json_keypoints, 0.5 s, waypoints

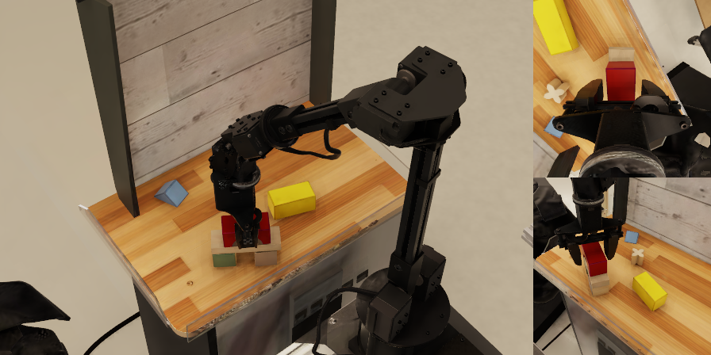R 225 47 70, -1 -1 -100, -83 56 0, 42. Camera -355 455 966, 53 -40 -75, -62 -79 -1
{"arm": {"points": [226.1, 48.0, 190.0, 250.8, 29.8, 69.9, 198.9, 64.5, 70.2]}}

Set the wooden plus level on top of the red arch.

{"arm": {"points": [237.7, 42.2, 214.6, 261.7, 22.0, 94.4, 210.6, 60.4, 94.8]}}
